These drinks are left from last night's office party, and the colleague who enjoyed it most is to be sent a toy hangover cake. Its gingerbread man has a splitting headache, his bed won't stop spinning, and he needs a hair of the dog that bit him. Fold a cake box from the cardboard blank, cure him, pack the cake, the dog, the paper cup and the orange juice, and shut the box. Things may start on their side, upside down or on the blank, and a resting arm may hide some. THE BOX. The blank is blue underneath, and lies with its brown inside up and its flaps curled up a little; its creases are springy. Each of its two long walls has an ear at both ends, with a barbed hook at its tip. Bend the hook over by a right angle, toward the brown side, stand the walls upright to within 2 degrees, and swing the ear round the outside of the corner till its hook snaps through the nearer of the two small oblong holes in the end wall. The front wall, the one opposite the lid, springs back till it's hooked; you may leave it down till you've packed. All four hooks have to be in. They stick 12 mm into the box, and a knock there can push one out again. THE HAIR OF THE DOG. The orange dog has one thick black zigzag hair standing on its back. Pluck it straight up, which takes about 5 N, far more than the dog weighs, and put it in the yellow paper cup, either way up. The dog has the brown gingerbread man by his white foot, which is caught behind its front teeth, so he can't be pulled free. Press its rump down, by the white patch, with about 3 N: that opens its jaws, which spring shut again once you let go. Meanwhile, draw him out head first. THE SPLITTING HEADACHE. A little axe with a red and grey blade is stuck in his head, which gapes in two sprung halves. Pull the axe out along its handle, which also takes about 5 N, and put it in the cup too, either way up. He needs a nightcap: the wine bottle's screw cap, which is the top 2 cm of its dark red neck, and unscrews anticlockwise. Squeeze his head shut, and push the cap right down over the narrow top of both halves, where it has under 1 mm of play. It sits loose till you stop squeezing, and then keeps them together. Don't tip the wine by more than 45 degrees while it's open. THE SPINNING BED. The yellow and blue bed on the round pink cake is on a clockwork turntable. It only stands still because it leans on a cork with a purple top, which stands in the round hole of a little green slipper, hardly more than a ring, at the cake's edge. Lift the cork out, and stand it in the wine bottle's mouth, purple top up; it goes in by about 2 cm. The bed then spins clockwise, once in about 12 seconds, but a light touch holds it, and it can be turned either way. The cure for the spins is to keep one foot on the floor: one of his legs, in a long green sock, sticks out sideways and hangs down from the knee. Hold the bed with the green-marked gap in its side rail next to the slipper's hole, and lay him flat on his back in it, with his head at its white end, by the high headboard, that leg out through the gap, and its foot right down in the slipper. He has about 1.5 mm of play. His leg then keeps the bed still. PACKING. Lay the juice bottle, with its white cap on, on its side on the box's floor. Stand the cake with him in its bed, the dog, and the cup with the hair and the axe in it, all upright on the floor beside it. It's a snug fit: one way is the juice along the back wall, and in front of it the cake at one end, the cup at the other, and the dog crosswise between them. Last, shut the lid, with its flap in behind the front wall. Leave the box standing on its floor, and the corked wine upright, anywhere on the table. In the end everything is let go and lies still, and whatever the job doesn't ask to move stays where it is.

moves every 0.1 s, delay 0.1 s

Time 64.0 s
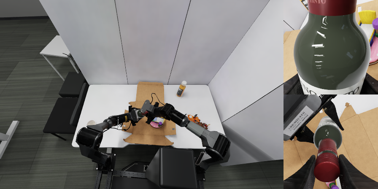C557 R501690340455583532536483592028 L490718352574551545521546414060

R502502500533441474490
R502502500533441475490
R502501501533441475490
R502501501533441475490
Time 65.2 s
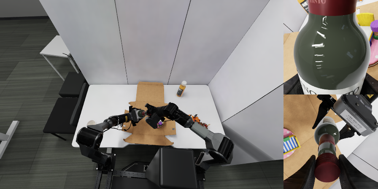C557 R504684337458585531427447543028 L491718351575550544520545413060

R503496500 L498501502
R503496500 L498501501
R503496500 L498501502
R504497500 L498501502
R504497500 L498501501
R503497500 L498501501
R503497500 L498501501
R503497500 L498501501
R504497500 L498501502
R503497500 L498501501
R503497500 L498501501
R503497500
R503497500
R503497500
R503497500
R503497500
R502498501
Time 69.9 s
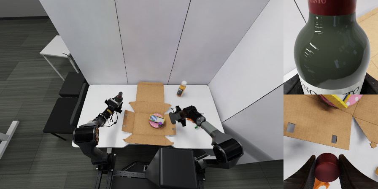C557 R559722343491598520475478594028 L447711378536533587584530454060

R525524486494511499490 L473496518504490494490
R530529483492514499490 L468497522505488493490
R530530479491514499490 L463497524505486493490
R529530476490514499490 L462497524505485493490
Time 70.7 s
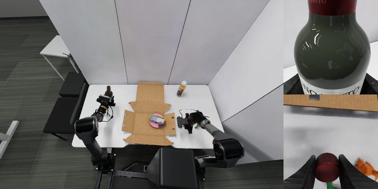C557 R576736332497600506503494600028 L425714392512529595596519482060

R513529482493508499490 L462496523505486493490
R508527487495505499490 L462495523505486493490
R505525491497503500490 L463495523505486493490
R503523493 L462496522505485493490
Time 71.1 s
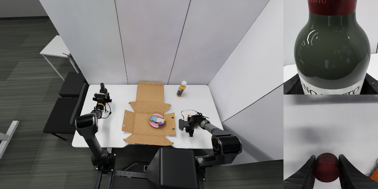C557 R580744327498600501512500599028 L413716399498526596599513498060

R502522493 L460497522504485493490
R501520494 L462497521504486494490
R500519494 L462501521504486494490
R500518494 L462505521504486494490
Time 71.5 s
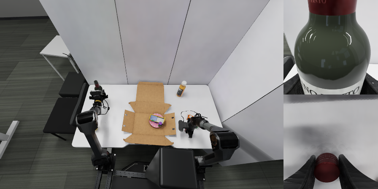C557 R581749327498600501513500599028 L401718406484526595599506515060

R500515493 L471503516504490496490
R501511493 L481506510503494498490
R501508493 L490508506503497500490
R501506492 L496510505504499501490
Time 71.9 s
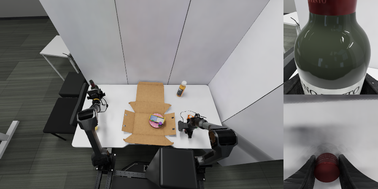C557 R581752328498600501513499599028 L393724411474528592596500527060

R500506492 L499509505505500502490
R500506492 L500504505505501503490
R500506492 L501499505506501503490
R500506492 L502501504504502503490
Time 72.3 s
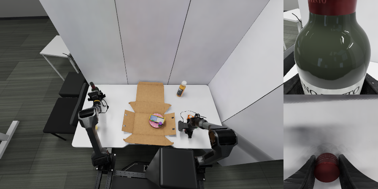C557 R581752328498600501513499599028 L392730411473528592596499529060

R500506492 L502500503503502502490
R500506492 L503504502502502502490
R500506492 L503507501
R500504494 L503510501
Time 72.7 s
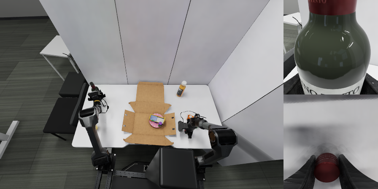C557 R581752327498600500513500599028 L391729412472524593596499529060

R500502496 L503513500
L504514499
L504514498
L504514498497501500490
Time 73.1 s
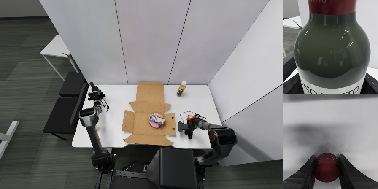C557 R581753326498600499513501599028 L391729413472521594596499529060

L504514498496501500490
L504514498496501500490
L504514497496501500490
L504514497496502500490
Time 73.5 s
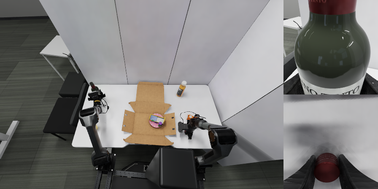C557 R581753326498600499513501599028 L391729413472520594596499529060

L504515497496502500490
L504515497496502500490
L505515497496502500490
L505514498496502500490
L505514498496502500490
L505514498496502500490
L505514498496502500490
L505514498496502500490
L504514497496502500490
L503513497497501500490
L503513497497501500490
L503513497497501500490
L502513497496501500490
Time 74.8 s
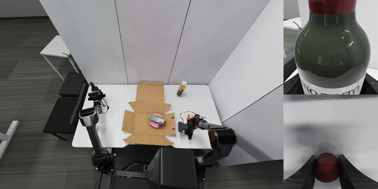C557 R581753325498600499513501599028 L391729413472520594596499529060

L502513497496501500490
L503513497496501499490
L503513497496501499490
L503513497496501499490
L503513497496501499490
L503513497496501499490
R500500500500500499515 L502516496495500499540
R500500500500500500515 L502520495494500499540
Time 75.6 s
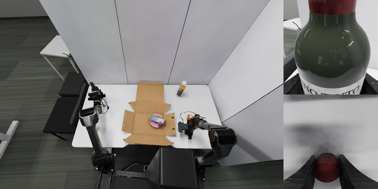C557 R581753326498600499513501599030 L391729413473520594596499528063

R501485501500501500510 L505512483494500499534
R501470502500502501500 L508500471495500499514
R500458502500503502500 L510489463497500499500
R500466503500502502500 L508485473
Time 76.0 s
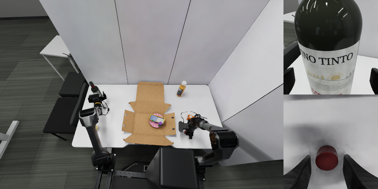C557 R581748326498600499513501599041 L393733407473526593596500528099

R502472506502508505500 L498484472496497501500
R504476510503513508500 L488486467491495502500
R503479511504513508500 L485490468490494502500
R503481513505514510500 L478496466486492501500
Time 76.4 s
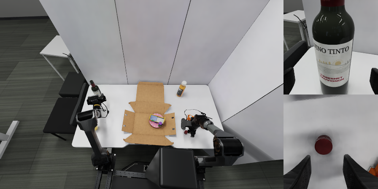C557 R583740327494600501522500598041 L393727399472529592596503528099

R505482514505516511500 L474500463483491500500
R504484513504513509500 L477502468485492499500
R505484515505514509500 L479503464484492498500
R506483516506515510500 L481503460483492497500
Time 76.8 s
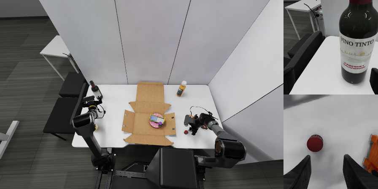C557 R585737330486599507537499593041 L386726390465541584594509534099

R506484515506513509500 L484503463484493497500
R507483516506513509500 L488503459484494496500
R508482517506514510500 L491503455483495495500
R508482517506513509500 L493503456484495495500
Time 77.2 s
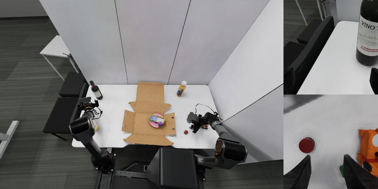C557 R587734333479597514551498586041 L381725380461555574592514537099

R509482517507513509500 L498503454484496493500
R511482518507514509500 L503503452484497492500
R512482517507513509500 L505503453484497491500
R513481518507513509500 L510504453484498490500
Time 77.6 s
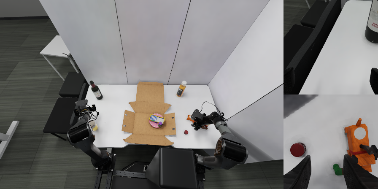C557 R591731337475594522562499578041 L379724369462566564591516538099

R514481517508513509500 L513503452485499489500
R515482517508513509500 L516503451486500489500
R516482517508513509500 L522503453487501488500
R517482517508513509500 L526503455488502487500
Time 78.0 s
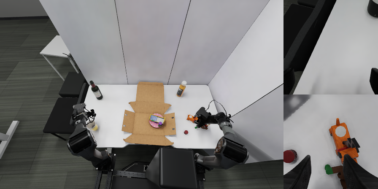C557 R596726341471590534575499566041 L381723353468580551592514536099

R517483516507512508500 L527503458488502487500
R512487513506509507500 L522504468491502490500
R506490509504505504500 L521503474493502490500
R501493506503502503500 L520503477495502491500
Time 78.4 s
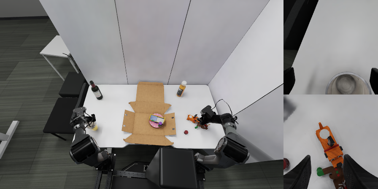C557 R602723345470585543583501556041 L387723342477587543594509532099

R500494505 L520503479495502491500
R500494505 L519503482496501492500
R500494504 L516503484496501493500
R500495504 L514502486497500494500
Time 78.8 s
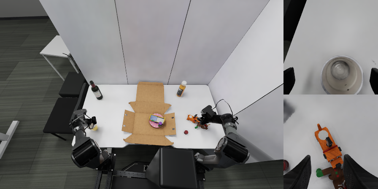C557 R602723345470585544583501556041 L391723337484591539596505529099

R500495504 L514502487497500494500
R499494504 L513502488498500494500
R499495504 L513503488498501494500
R499495504 L513503489498501495500
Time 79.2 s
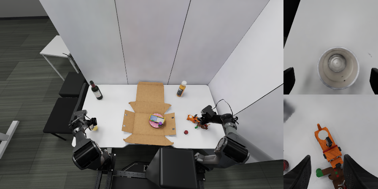C557 R602723345470585544583501556041 L393722335487592537596502528099

R499495504 L511503491498500495500
R499495504 L509502494499500496500
R499495504 L508502495499499497500
R500495504 L507502496499499497500
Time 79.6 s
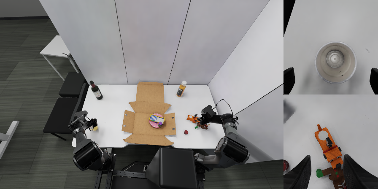C557 R602723345470585544583501556041 L394722333489593536596501527099

R500497503 L507502496499499497500
R501498502 L506502495499499497500
L506502495499499497500
L506502496499499497500
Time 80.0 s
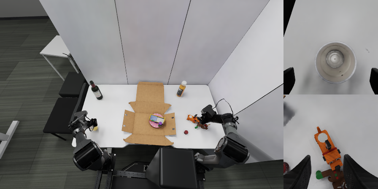C557 R602722346469584545583501555041 L394722333489593536596501527099

L507502496
L507502496
L506502496
L506502496
L506502496
L506502496
L506502496
L505502496
L505502497
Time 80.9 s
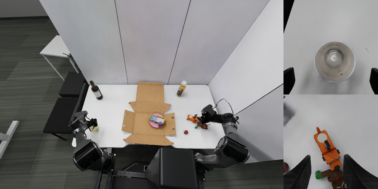C557 R602722346469584545583501556041 L395723333489593536596501527099

L505502497
L505502497
L505502497
L505502497
L505502497
L505502497
L505502497
L504502497
L503501498
L503501498
L503510501
L503519504
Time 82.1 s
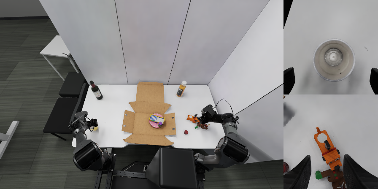C557 R602722346469584545583501556041 L395723332490593535596500527099

L502517505
L500519507
L499518507
L499519507
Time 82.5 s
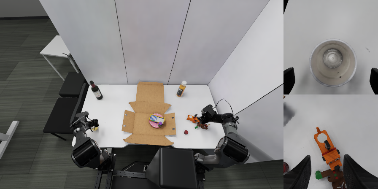C557 R602722346469584545583501556041 L395728333490593535596499529099

L500513505
L500512504
L501511504
L501512504
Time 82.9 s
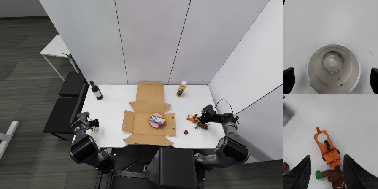C557 R602722346469584545583501556041 L395732335490593535596499529099

L501512504
L501512503
L501512503
L501509502
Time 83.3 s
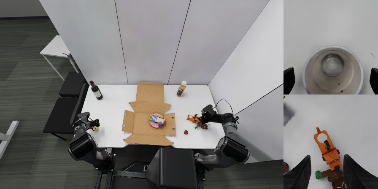C557 R602722346469584545583501556041 L395734336490593535596499529099

L501506501
L501504500
L502504500
L501503500
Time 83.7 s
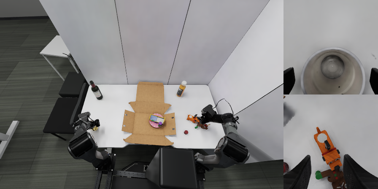C557 R602722346469584545583501556041 L394736337490593535596499529099

L501503500500501500495
L501502500500501500495
L501502500500500500492
L501502499500500500492
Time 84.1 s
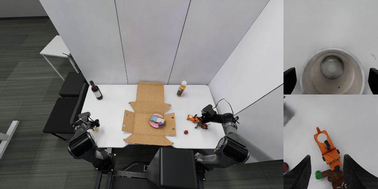C557 R602722346469584545583501556041 L395736337490593536596499528094

L501502499500500499492
L501502499500500499492
L501502499499500500492
L501502499499500500492
